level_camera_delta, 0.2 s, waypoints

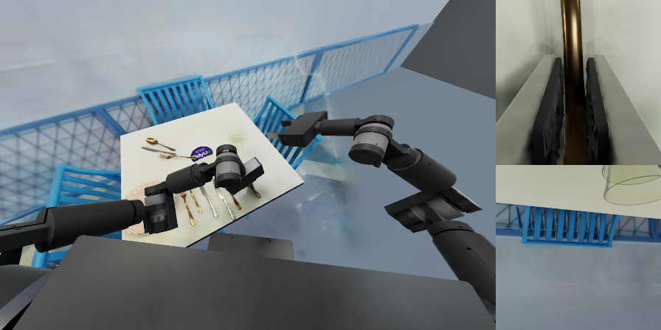R 119 378 435, -62 53 58, -68 0 -73, 86. L 12 584 285, 23 96 14, 82 -27 51, 8. Base. Head 6 54. Camera 609, 0 82 57, 100 0 0

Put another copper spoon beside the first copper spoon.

R500500500 L499500500500500500492 B500500500
